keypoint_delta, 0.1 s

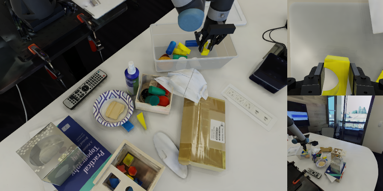R 283 633 563, 1 99 -13, -100 0 -7, 29. Camera 670, 1 89 45, 100 -1 0

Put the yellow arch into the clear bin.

R501497500472500497530501501
